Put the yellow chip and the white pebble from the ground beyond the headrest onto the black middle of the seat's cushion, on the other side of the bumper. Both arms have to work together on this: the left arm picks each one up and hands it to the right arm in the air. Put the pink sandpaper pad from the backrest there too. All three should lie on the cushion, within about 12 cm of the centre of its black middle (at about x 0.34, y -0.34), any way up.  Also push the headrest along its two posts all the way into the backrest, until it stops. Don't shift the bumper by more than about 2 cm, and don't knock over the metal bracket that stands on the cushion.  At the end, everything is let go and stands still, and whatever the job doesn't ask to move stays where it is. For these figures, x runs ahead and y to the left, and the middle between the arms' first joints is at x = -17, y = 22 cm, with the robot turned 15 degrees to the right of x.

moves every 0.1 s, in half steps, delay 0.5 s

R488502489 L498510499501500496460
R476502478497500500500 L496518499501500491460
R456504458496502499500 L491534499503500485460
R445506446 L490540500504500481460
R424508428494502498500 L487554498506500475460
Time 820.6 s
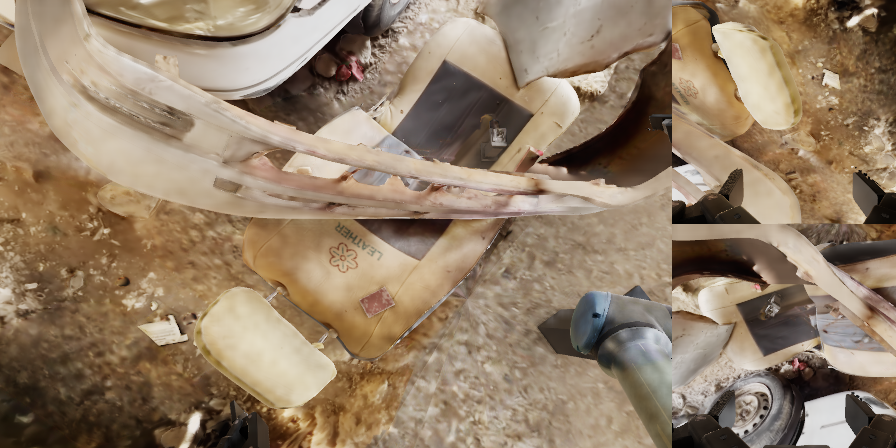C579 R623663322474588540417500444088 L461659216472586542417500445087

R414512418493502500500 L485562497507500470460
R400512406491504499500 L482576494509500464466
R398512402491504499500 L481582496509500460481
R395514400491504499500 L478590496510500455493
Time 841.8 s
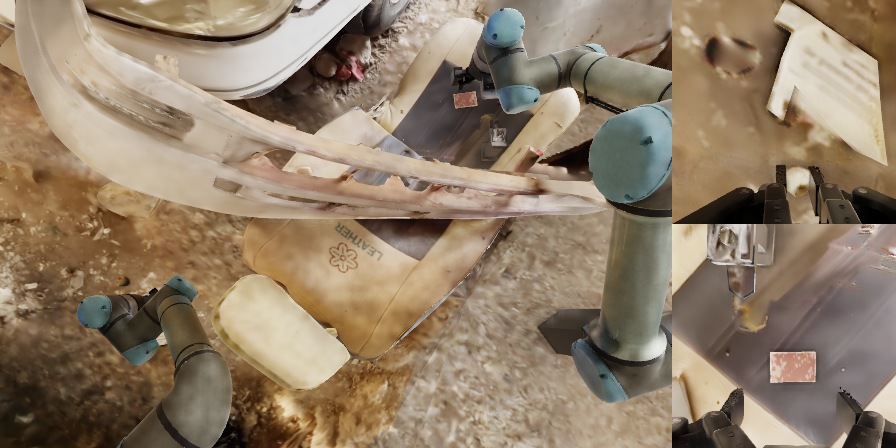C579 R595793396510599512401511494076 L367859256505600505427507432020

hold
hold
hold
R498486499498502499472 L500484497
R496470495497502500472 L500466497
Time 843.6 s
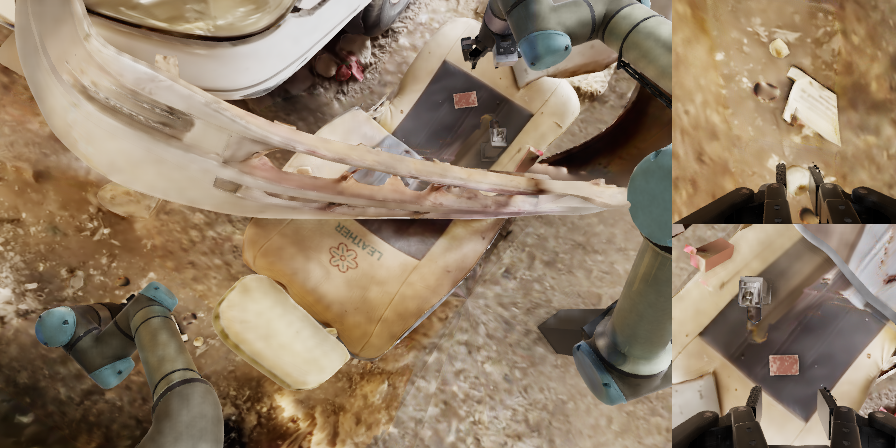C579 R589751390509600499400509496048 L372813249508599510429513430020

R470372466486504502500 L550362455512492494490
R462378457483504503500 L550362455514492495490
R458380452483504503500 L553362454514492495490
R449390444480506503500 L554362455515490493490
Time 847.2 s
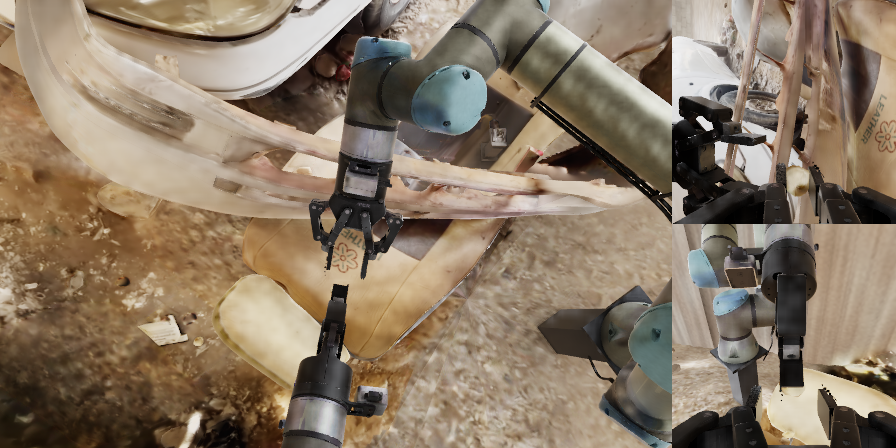C579 R505684264484550415402500519048 L504689258517550585490586451020

R489526465
R490524466
R493518473
R496508485
R499504494
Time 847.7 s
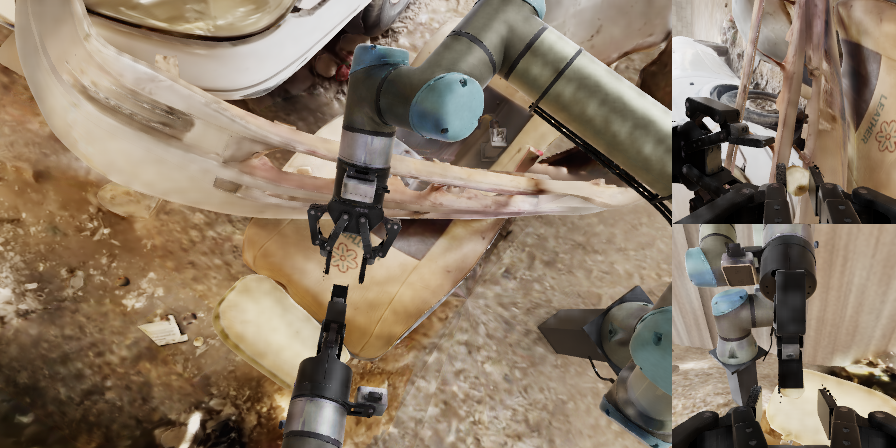C579 R504687261484550415402500519048 L504689258517550585490587451020

R501500498500502500460
R500500500500502500460
R500500500500500500460
R499500502500500500470
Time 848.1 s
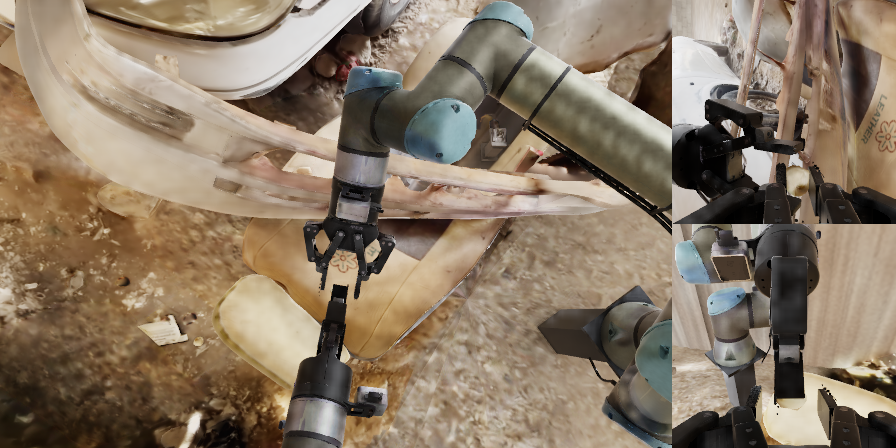C579 R503690256484550415402500519048 L504689258517550585490587451020

R500502500500500500473
R500502500500500500473
R500502500500500500473
hold
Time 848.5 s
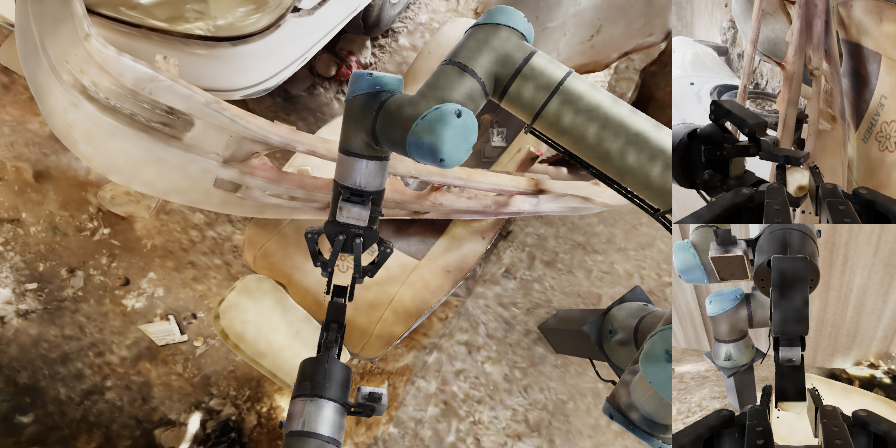C579 R503690256483550415402500519027 L504689258517550585490587451020

L500500500500500500526
L498500499500500500526
L497492488500500500526
L495486476500500500517
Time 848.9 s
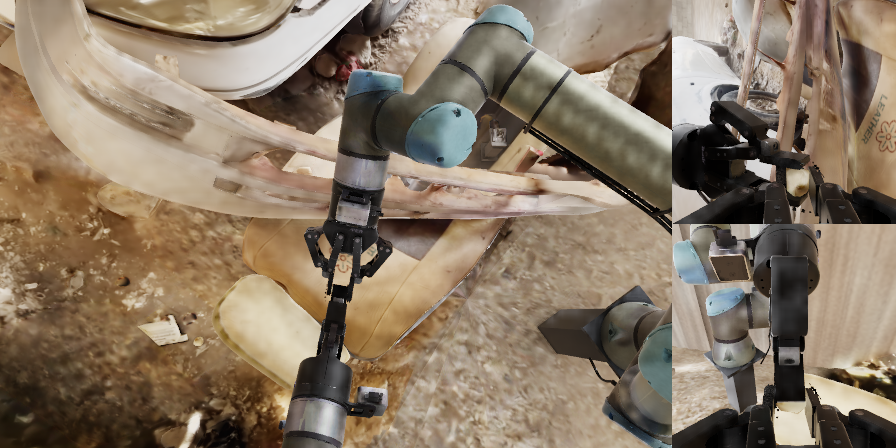C579 R503690256483549415402500519027 L504689258517550585490587451020

R502492514 L493472455
R505484528503500500490 L489468443
R510470554506500499490 L471462425497500500500
R514464567507500497490 L454464417494500501500
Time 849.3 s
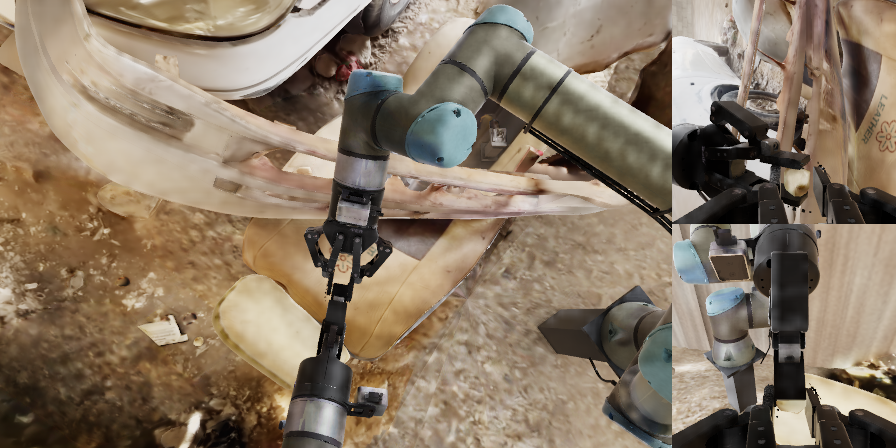C579 R503690256483550415402500519027 L504688257517550585490587451041

R518450592507500497490 L420478420488498499500
R520442606508500499490 L399492432486496499500
R531440621511500498490 L379512445481496499500
R540446625515500496490 L378518454480496500500
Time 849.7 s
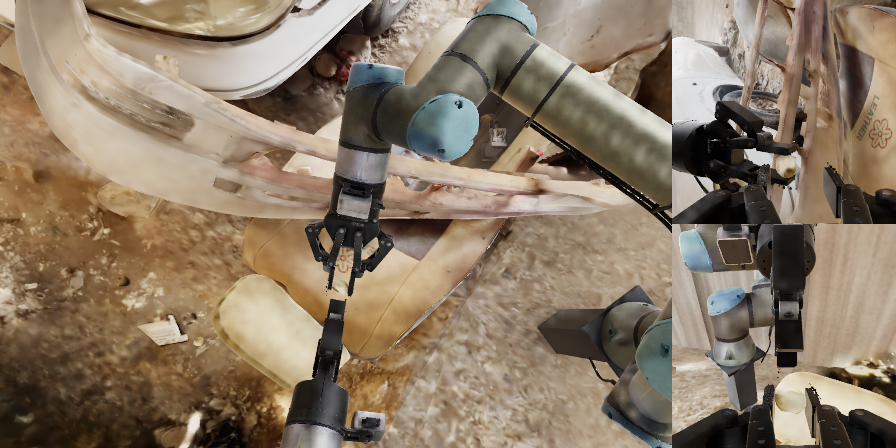C579 R504687260484551415402500519027 L501683247517551585490586450046

R552460629518498496490 L373526460478496499500
R561470630519498494490 L373526460480496500500
R572484626522498494490 L374528463480496500500
R578490625523500492490 L375528461480496500500
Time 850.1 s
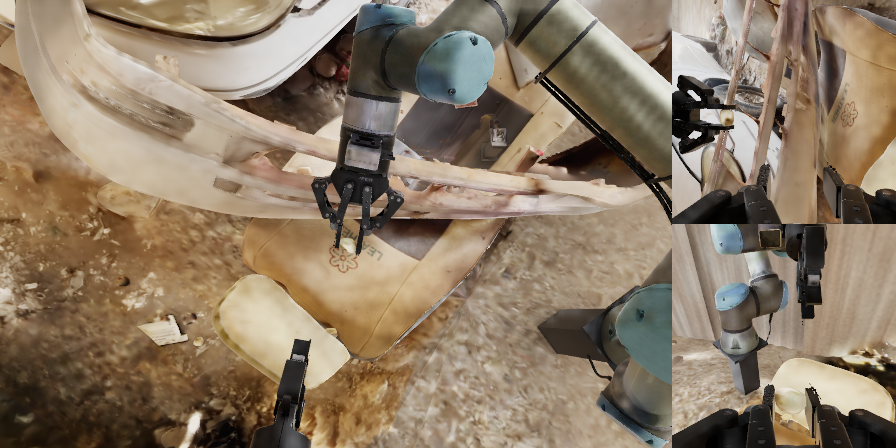C579 R508677279484556418402500519027 L484681234515558580492581443046

R583498621525500493490 L375536464478496499500
R585502621525500493490 L377542465478496499500
R589508619526500494490 L381554471478496499500
R591508617527498493490 L385562471478496499500
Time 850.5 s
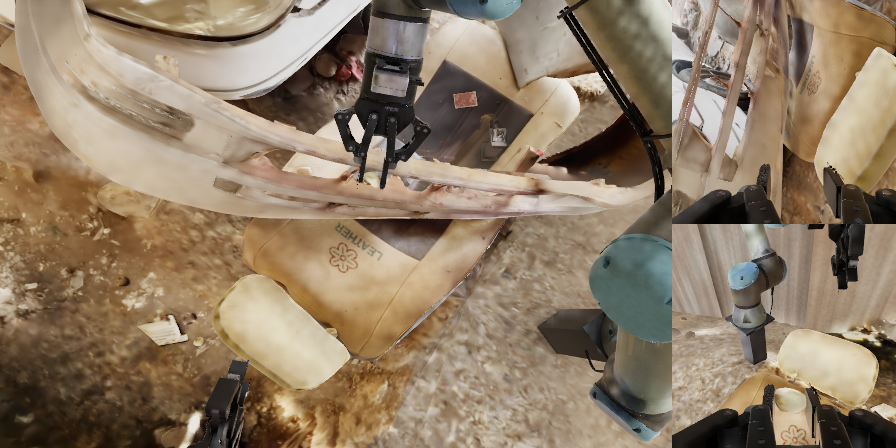C579 R518671302487566426402502518027 L461687226514568572493573432046

R592512616527498493490 L392578476478496499500
R592512616529498494490 L398588481477494501500
R591522617528500495490 L411600487477494501500
R590526614529500494490 L418606490478496499500
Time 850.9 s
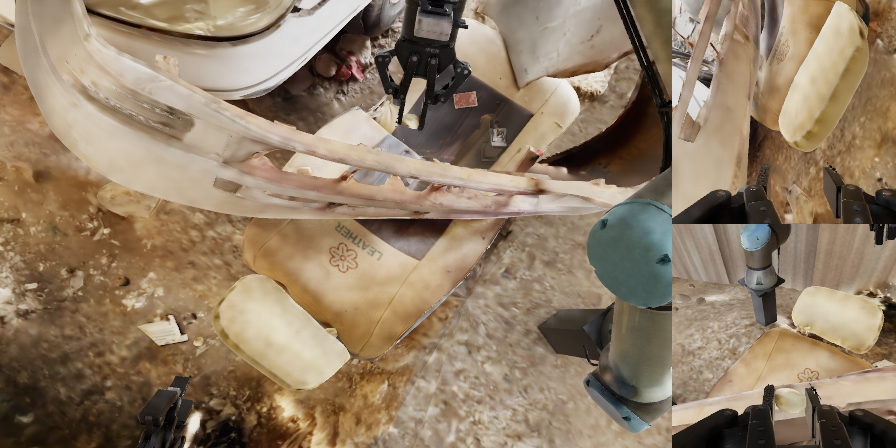C579 R534671324491577438402503519027 L439694220512578562496563422046

R586542609527500493490 L431614497478496499500
R583552607529498491490 L438620500480496500500
R578570601530498492490 L451624507482496502500
R571582596530498492490 L459628510483498500500
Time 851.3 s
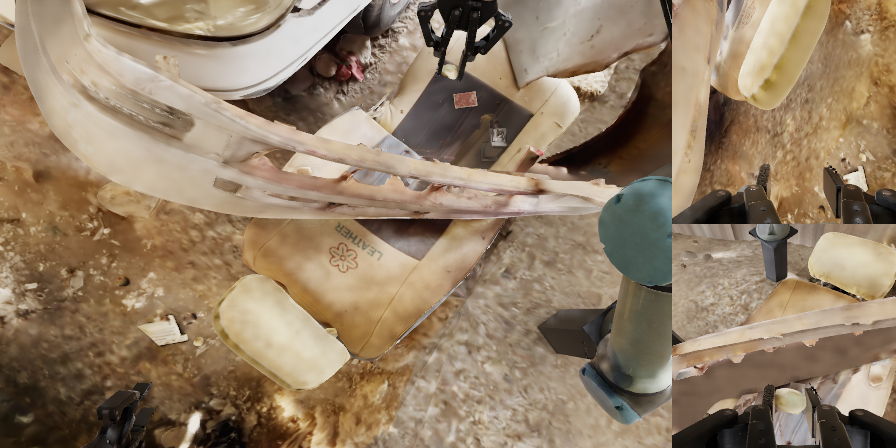C579 R551674346495588452402504518027 L420710216510586550499551414046

R560602581526500494490 L467628515484498498500
R552610572526500494490 L473632517484496498500
R539624555524500495490 L477630518486496499500
R530628547522498494490 L482632519484496501500
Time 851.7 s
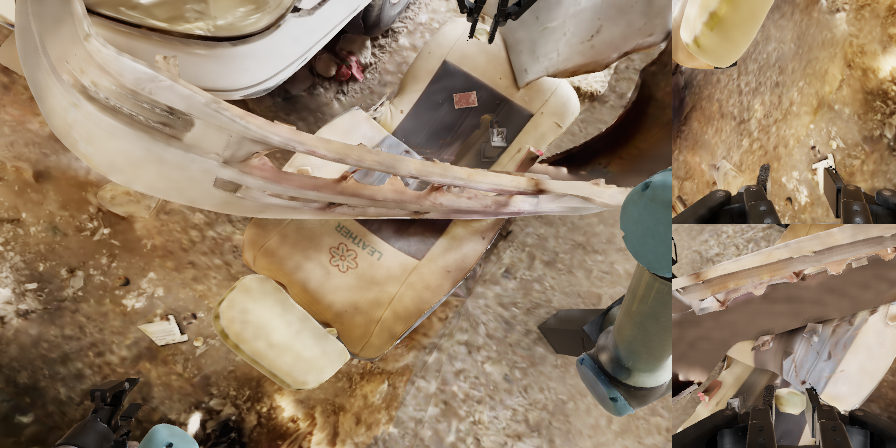C579 R566684366500595469402506518027 L409732215510592539501539408046

R517636532518498496490 L483632517486498499500
R510638524518498496490 L483632520486498499500
R505646516515500496490 L482632519486498499500
R504646515515500496490 L483632520486498499500
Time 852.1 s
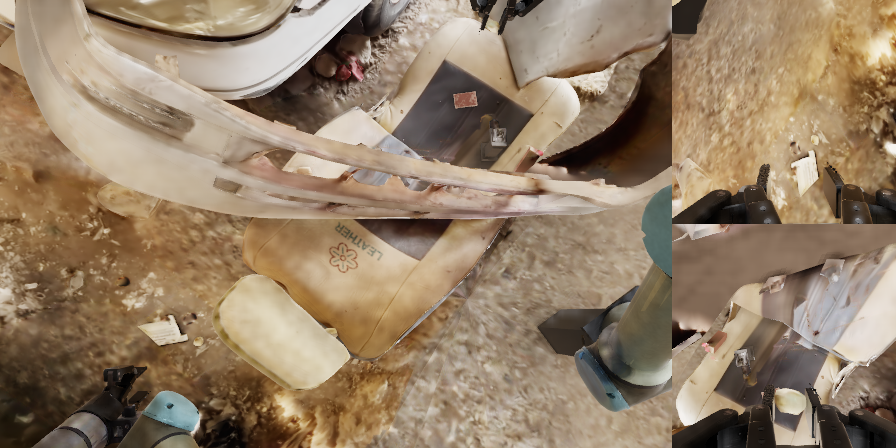C579 R576705380504599486402506519027 L403756218510595529504529404046

R502648514514500495490 L486634519487498501500
R502646514515498496490 L489634519490498500500
R502648511512500497490 L493634517490498500500
R503648510511500498490 L494634518493498500500
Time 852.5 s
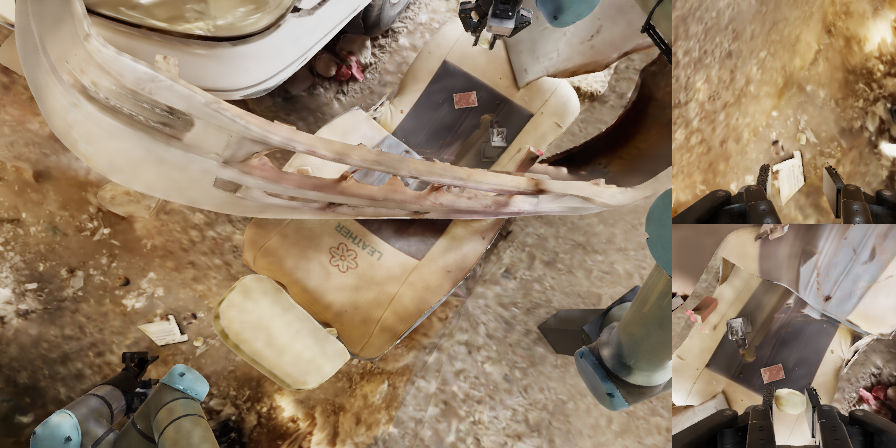C579 R578730385507600498402507519027 L401780221510597520505520402046

R500648507507500497490 L500634517494498501500
R501648506507498497490 L503634517
R499648502 L507626515
R500648500 L509616514
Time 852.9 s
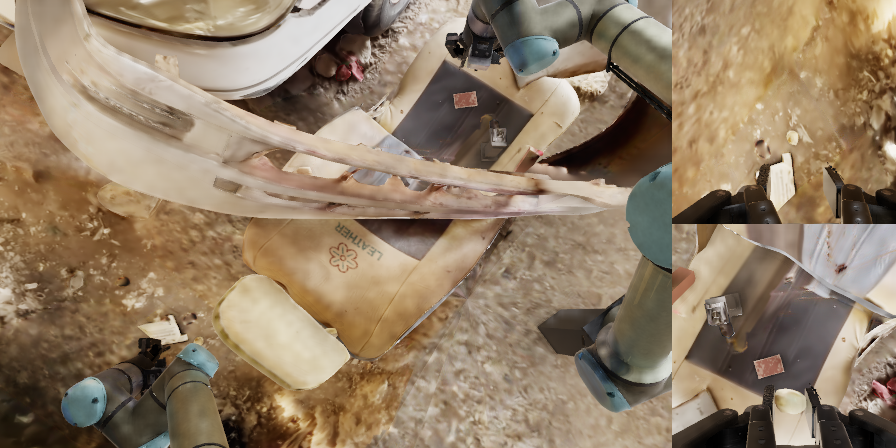C579 R579757388509599507402507520027 L398805224510599513506513401046

R498638499 L509596511
R500630497 L507582510
R500604500 L504558508
R500588500 L504544505
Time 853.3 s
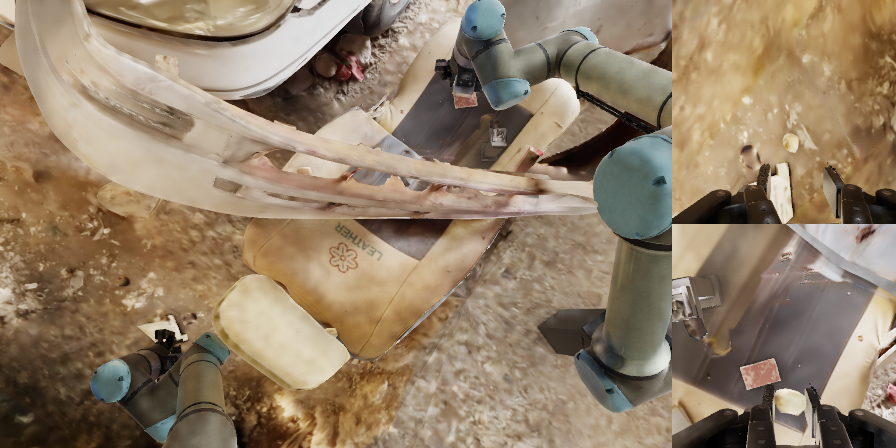C579 R579784389510599512402508520027 L399829227509599511507510401046

R499560502 L502522504
R499546502 L500510503
R500530500
R500528500
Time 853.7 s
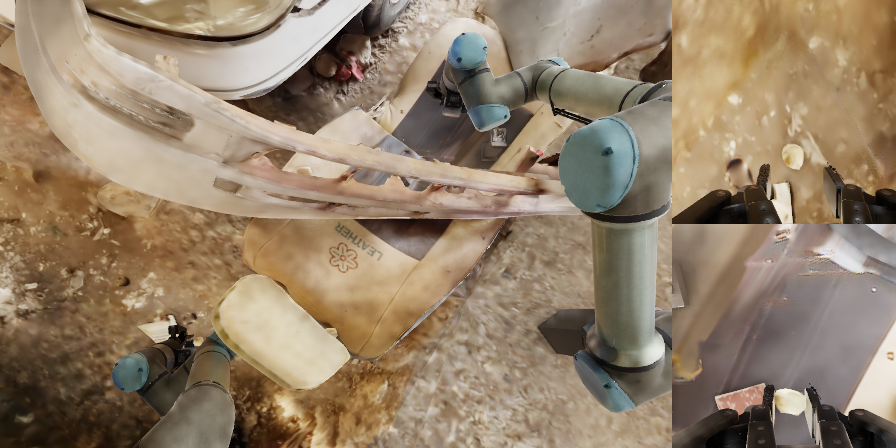C579 R579808389510599511402508520027 L400844229509599511507510401046

R500516500
R499508502
hold
hold
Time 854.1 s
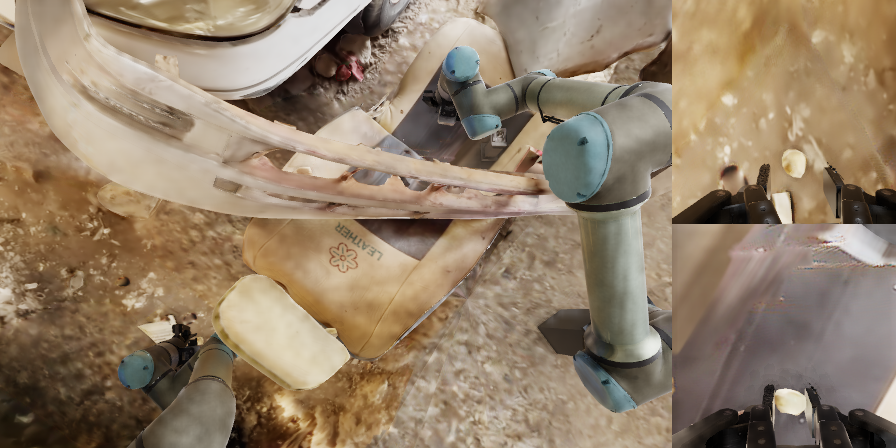C579 R579817389510599511402508520027 L401847229509599511507510401046

hold
hold
R500500500500500500523 L502516501498496499500
R501500498500500500523 L503534502498492499500
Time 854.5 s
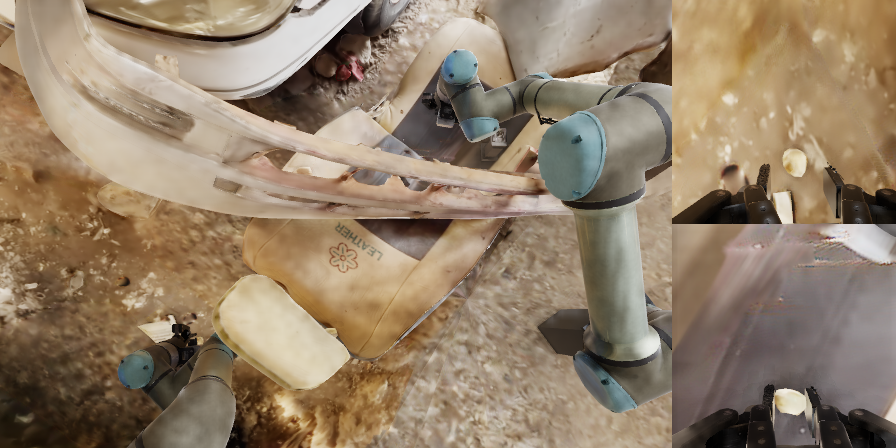C579 R579819389510599512402508520027 L401847229509599511507510401046

R501500498500500500523 L505544504497492498500
R500500500500500500515 L503544502498494499500
R499482502 L503534502
R498464499 L503528502
R497432498 L502514501
R497414498 L500506500
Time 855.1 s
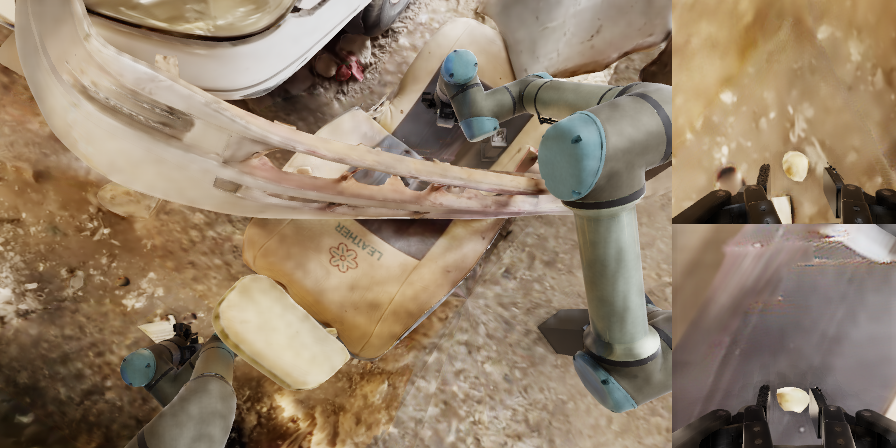C579 R579819389510599511402508520048 L401852229509599510511509401046

R497404498 L500500500500500500460
R497406498 L500500500500500500460
R497424498 L500500500500500500460
R497444498 L500500500500500500471
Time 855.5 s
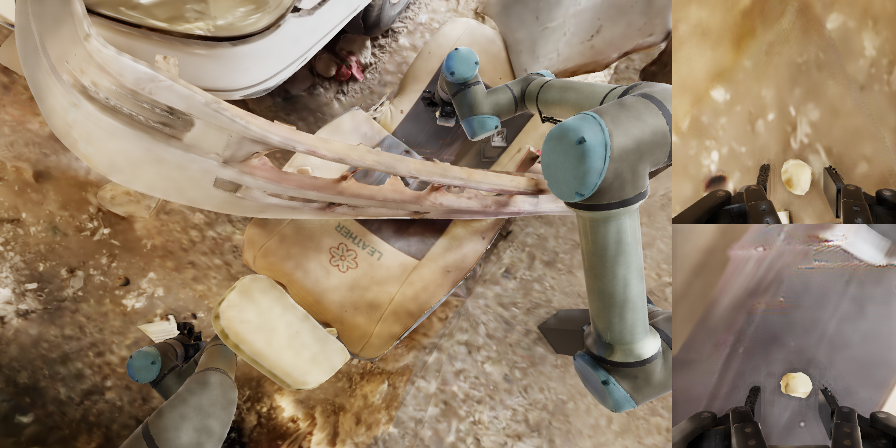C579 R579814389510599511402508520050 L402857230510599510512509401046

R498472499 L500500500500500500475
R498486499 L500500500500500500475
L500500500500500500475
hold
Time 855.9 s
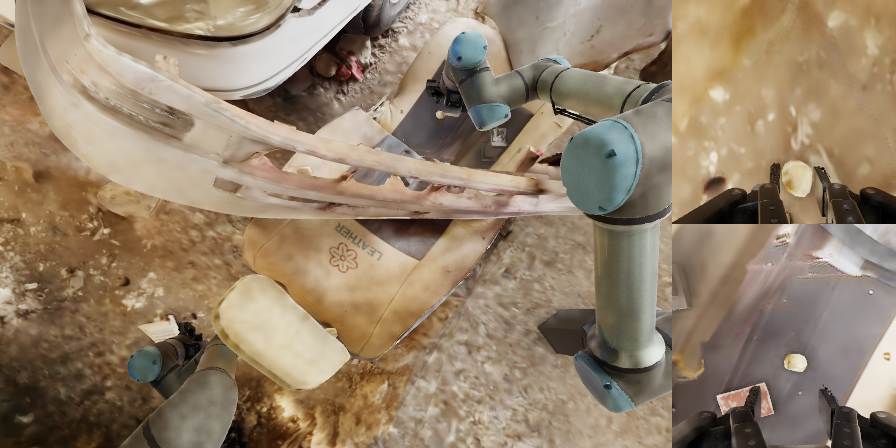C579 R579797389510599511402508520050 L402857230510599510512509401025

hold
hold
hold
hold
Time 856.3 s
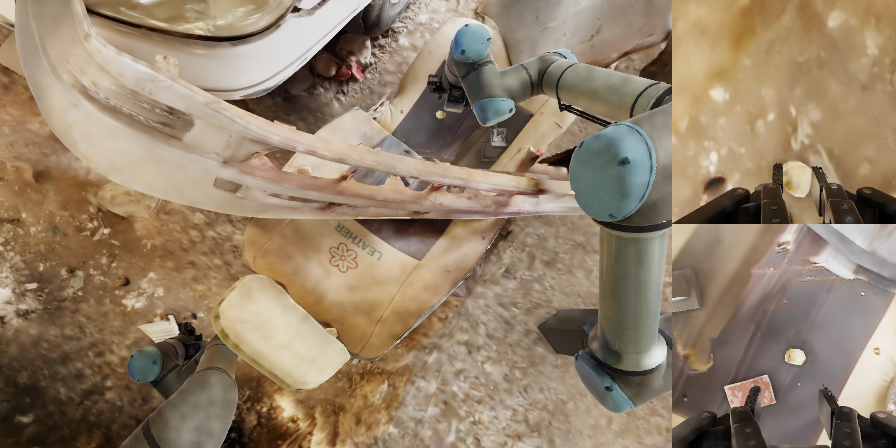C579 R579794388510599511402508520050 L402857230510599510512509401025

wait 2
R500484500 L500484497
R500470497497500500500 L498466496
R499442494494500501500 L493436493
R499428494493500503500 L491418491
R499400494493500503500 L489388487
R500386493490502503500 L491372486
R499368492489502502500 L493356485504500501490
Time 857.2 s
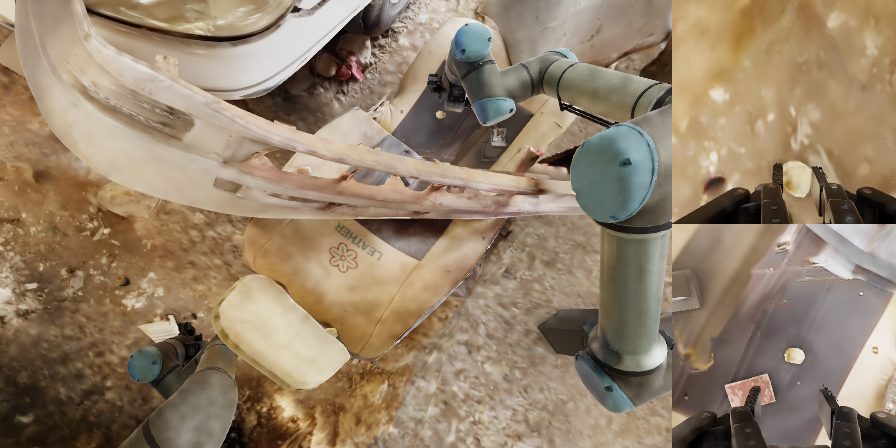C579 R579791388510599511402508520050 L402855230510599510512509401025

R500362493488502503500 L499352484507502500490
R499358492488500503500 L506348485512502501490
R500358493489500505500 L507348483512504501490
R499360492490500503500 L513350482513504502490
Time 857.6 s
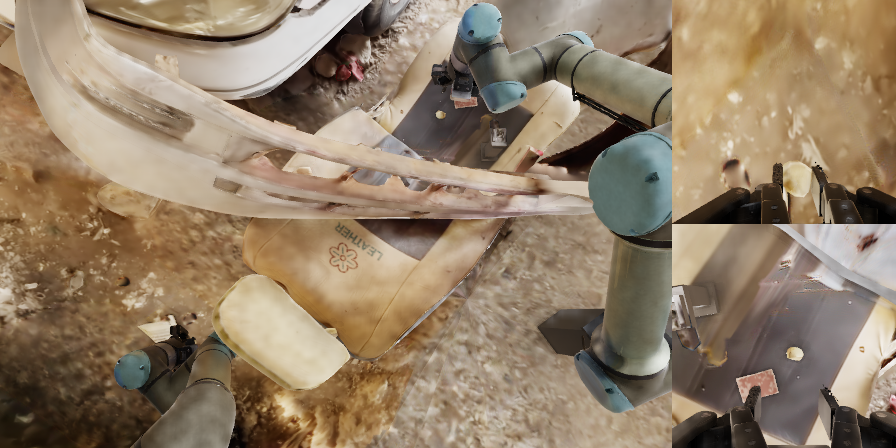C579 R578775386509599506402508519050 L400837228510599510512509401025

R500360490488500503500 L513350482514504501490
R495360486488500503500 L517352483514502501490
R495358484486502505500 L517350483514502501490
R488362476486502505500 L517350483514504501490
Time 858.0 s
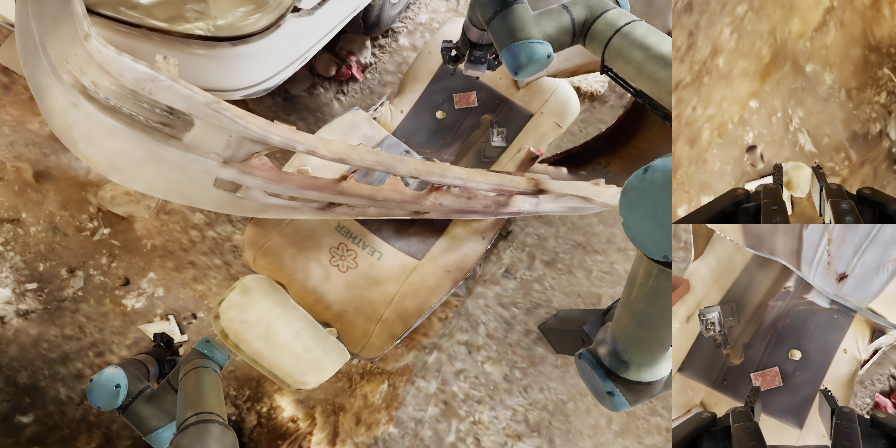C579 R578750385507600498402507519050 L401810225509598516511514402025

R484364471485502504500 L516350482516504502490
R473368458482500504500 L520352482516504502490
R466372448479500505500 L523352485516504502490
R455386436476500505500 L531352488517504500490
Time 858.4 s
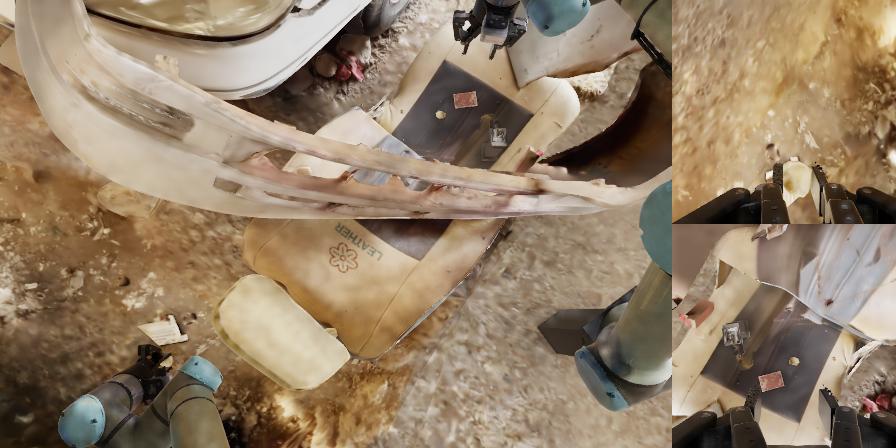C579 R577724382505599491402507519050 L403783222509597524509523403025

R447396430476502505500 L536354491517504500490
R436410417475502507500 L548358498519504501490
R431420411474502508500 L555360503520506502490
R425440402473500507500 L571368512522506501490
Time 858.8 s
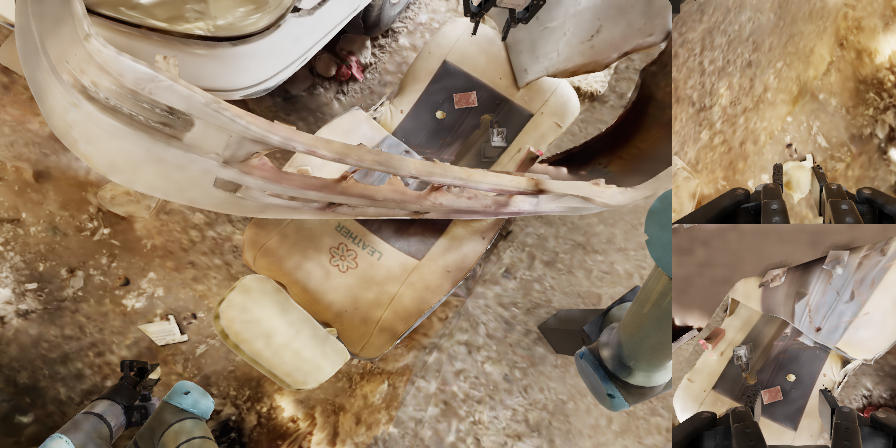C579 R573699375502598480402506519050 L407756219509594533506533406025

R421448398473500507500 L580372519523506502490
R415466392471500506500 L595388529524506500490
R414474391473502507500 L604398533524506500490
R412486390474502506500 L616416544524506500490
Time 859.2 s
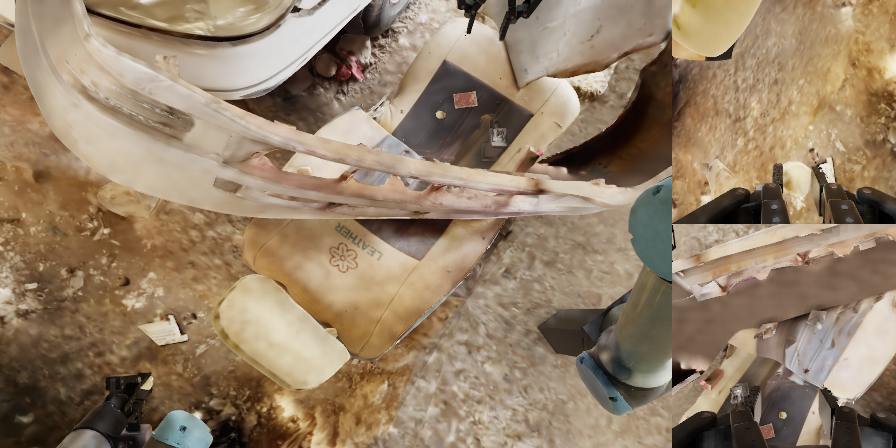C579 R562680360498594465402505519050 L414730218509589544504544410025

R412490390474502506500 L624426550523506502490
R412492390474500506500 L629446556523506502490
R412494390473500507500 L630458559523506502490
R413496388473500507500 L633472562524506500490
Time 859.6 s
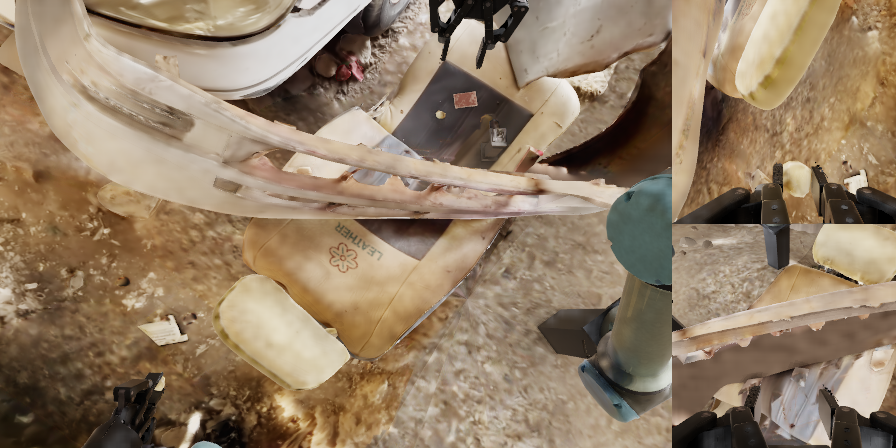C579 R547672340494586449402504518050 L430708223511582556500557418025

R414500386474502506500 L634476564523506502490
R420508385476502505500 L635478563522506501490
R425512382476502505500 L634478564522506501490
R433520378478500506500 L627480560520506500490
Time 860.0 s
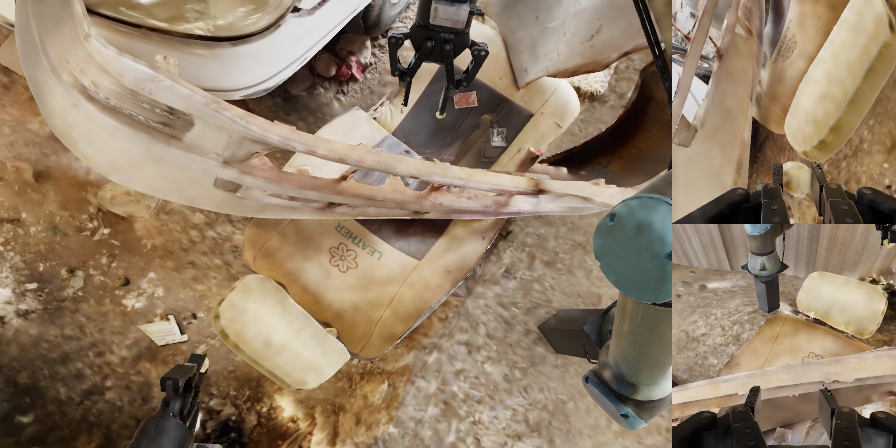C579 R531670320490576436402502518050 L453697233512573568496568427025

R439528377478500506500 L623482559519504501490
R455542384482500504500 L604484548516504502490
R470550392485500504500 L588486542514504501490
R481548410490500503500 L562490527512502501490
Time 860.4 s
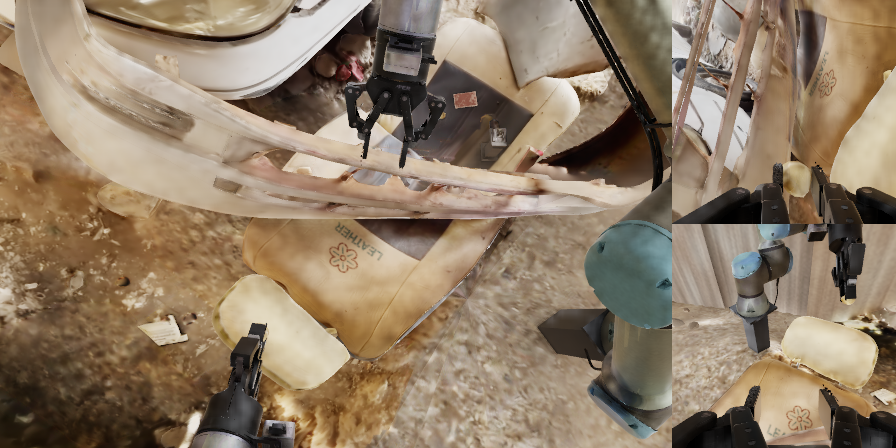C579 R516671298486564425402502519050 L478692245514562577493578438025

R483542424492500504500 L546494521507502500490
R489530447493502503500 L523498509
R492522460 L509500504
R496510482
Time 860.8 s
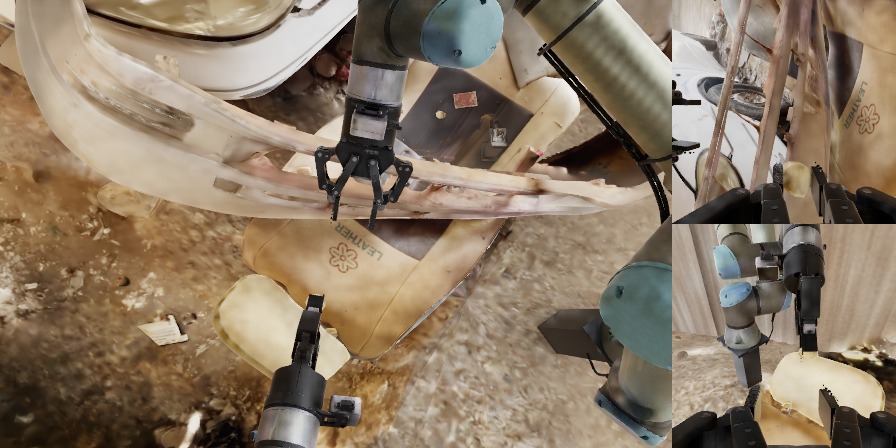C579 R507678277485554417402501519050 L498689255516553583491585447025

R496504492
hold
hold
R497508490500500500495
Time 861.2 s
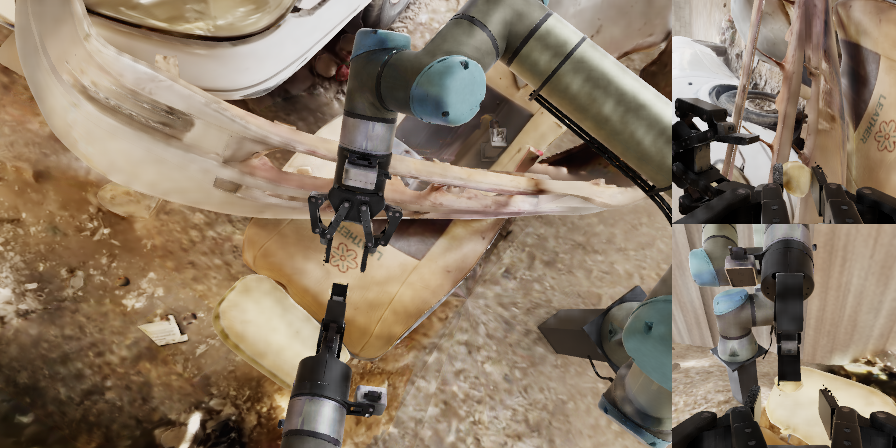C579 R505684265483550415402500519050 L504689258517551584490586450025

R496516482500500500495
R494524471498500499495
R493524468
R493522468
R495516472
